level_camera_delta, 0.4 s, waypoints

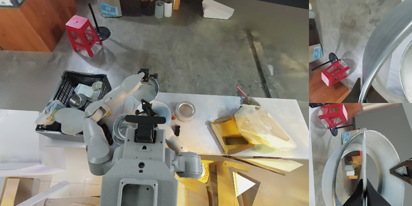R -85 1177 657, -48 7 88, 14 -98 15, 3. L -66 1102 855, 4 79 62, -4 62 -79, 4. Camera 1467, 1 88 48, 100 -1 0

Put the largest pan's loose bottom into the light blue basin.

R501444465500501500497 L500500554501500500496
